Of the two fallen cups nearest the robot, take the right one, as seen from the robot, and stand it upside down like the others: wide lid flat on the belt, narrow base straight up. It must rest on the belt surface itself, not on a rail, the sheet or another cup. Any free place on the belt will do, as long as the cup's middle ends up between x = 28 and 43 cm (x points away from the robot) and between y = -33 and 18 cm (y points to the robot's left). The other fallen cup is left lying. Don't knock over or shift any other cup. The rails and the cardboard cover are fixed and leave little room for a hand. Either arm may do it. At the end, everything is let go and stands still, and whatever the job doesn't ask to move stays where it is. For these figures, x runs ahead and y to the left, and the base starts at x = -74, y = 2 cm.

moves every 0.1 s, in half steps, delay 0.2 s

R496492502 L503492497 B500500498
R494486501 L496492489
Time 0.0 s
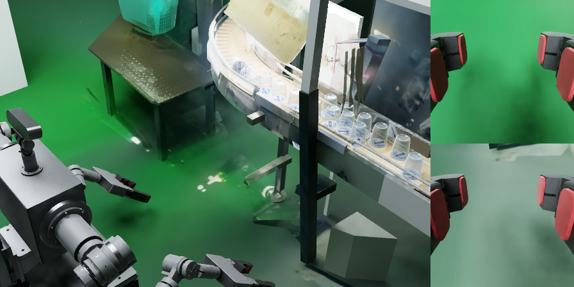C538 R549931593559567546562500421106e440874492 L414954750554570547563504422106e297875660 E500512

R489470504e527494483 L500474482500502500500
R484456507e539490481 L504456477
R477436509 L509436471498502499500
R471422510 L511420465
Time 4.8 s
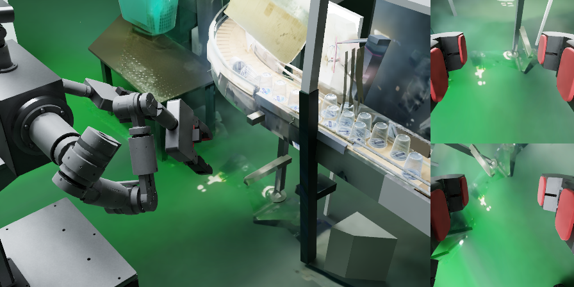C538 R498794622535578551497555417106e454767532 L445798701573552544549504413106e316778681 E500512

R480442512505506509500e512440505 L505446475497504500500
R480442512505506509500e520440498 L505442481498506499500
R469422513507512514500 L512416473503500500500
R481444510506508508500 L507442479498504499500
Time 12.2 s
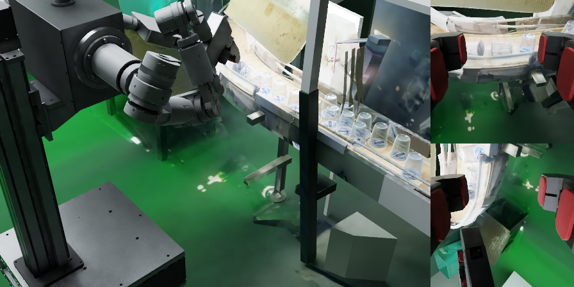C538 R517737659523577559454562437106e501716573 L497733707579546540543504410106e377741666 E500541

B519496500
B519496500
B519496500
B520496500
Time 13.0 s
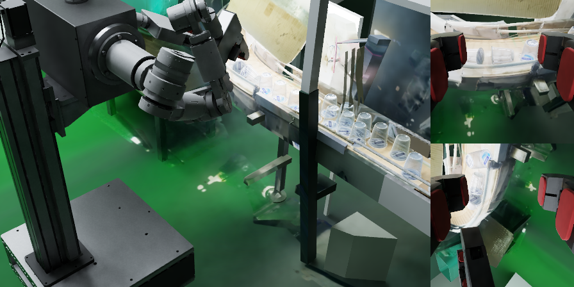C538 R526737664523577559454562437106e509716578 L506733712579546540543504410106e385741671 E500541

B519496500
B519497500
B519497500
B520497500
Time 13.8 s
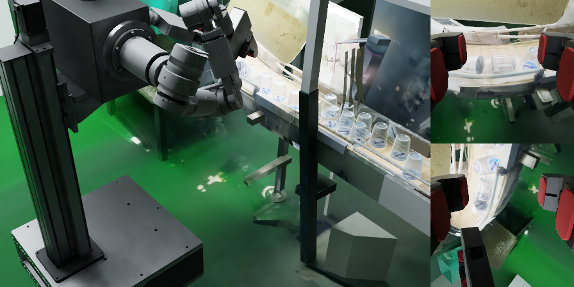C538 R534737669523577559454562437106e518716583 L514733717579546540543504410106e393741676 E500541

B519496500
B519496500
B519496500
B519497500
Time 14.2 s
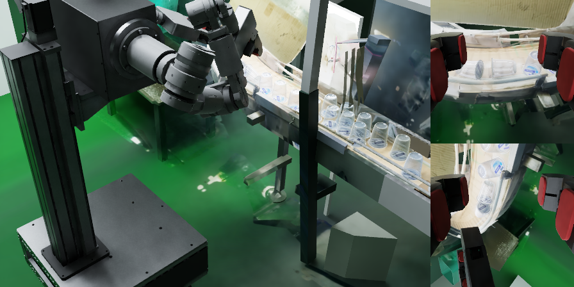C538 R538737671523577559454562437106e522716585 L518733720579546540543504410106e397741679 E500541

B520497500
B520497500
B520496500
B520496500
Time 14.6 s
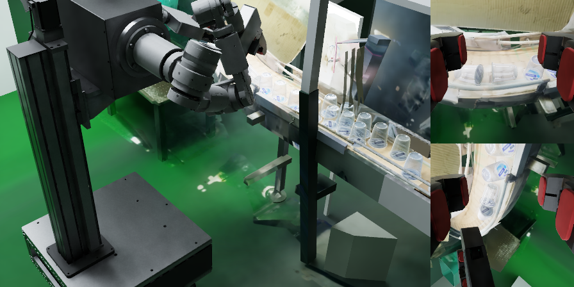C538 R542737674523577559454562437106e526716588 L522733722579546540543504410106e401741681 E500541

B519496500
B519496500
B519496500
B519496500
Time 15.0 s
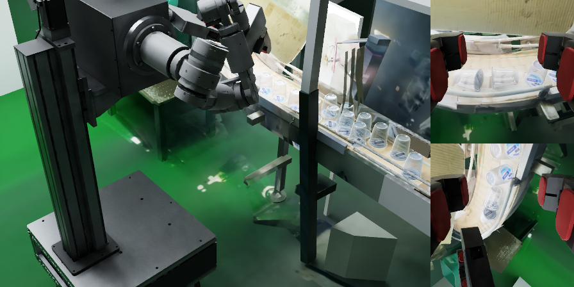C538 R546737676523577559454562437106e530716590 L526733725579546540543504410106e406741684 E500541

B520496500
B520496500
B520497500
B520497500
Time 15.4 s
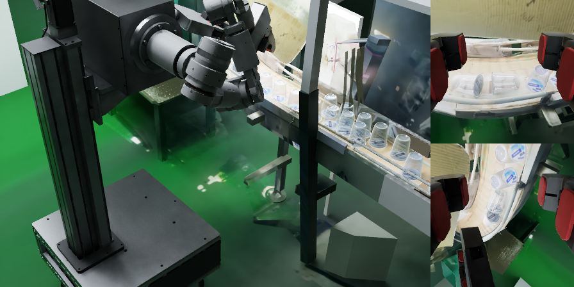C538 R550737679523577559454562437106e534716593 L531733727579546540543504410106e410741686 E500541

B515497500
B510498500
B505498500
hold
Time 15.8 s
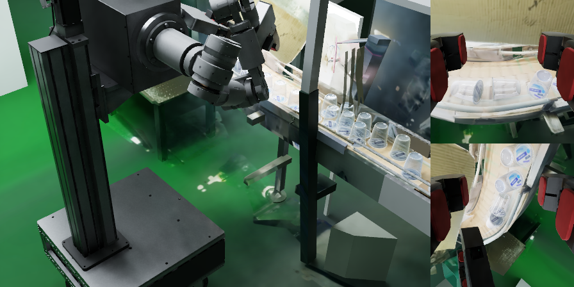C538 R554737681523577559454562437106e538716595 L535733730579546540543504410106e414741688 E500541

hold
hold
L500508500497500503500
L503518500495498509500
L504534498489498517500e556470561
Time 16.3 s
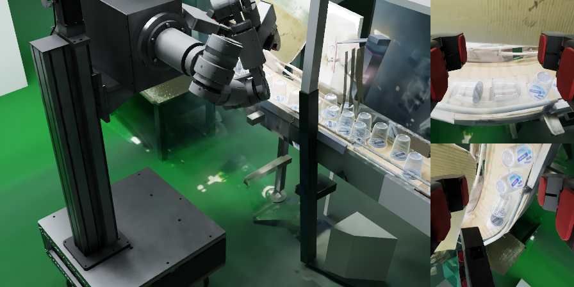C538 R555737681523577559454562437106e539716595 L535734730579547540543504410106e416740690 E500541

L506546499487496523500e567456573
L507560495483496527500
L507564498479496532500
L507566498480496533500e564428571
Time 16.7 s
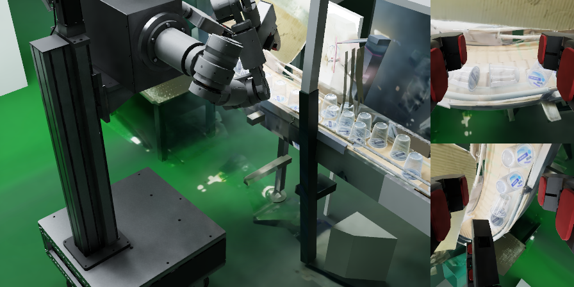C538 R555737681523577559454562437106e539716595 L536743729570561537545502411106e426734700 E500541

L508564496480496533500
L507560498481496529500
L505552497482496524500
L505536497488498518500e523452538
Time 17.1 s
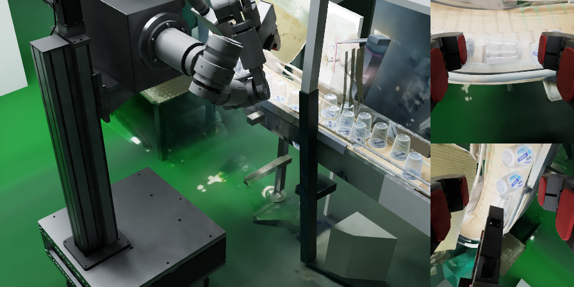C538 R555737681523577559454562437106e539716595 L537758729552581528548500412106e438720712 E500541

L503522500493498512500e516462534
L502510501496498505500
hold
hold
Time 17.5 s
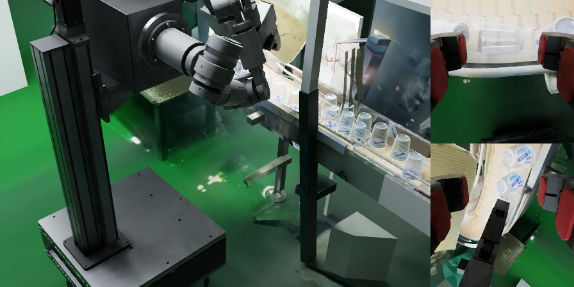C538 R555737681523577559454562437106e539716595 L538765728542588523550499413106e443711718 E500541

hold
L502502501501500498489
L505506504503500500489
L511512506504500498509e494494529
L512520507e489496538
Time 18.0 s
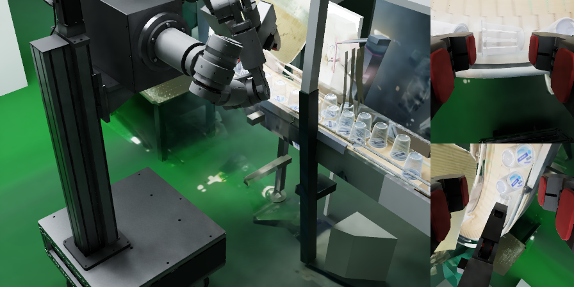C538 R555737681523577559454562437106e539716595 L539765729542588523550499413092e443711719 E500541

L511528509
L512528510500500500507
L514528509
L516528508e493498518
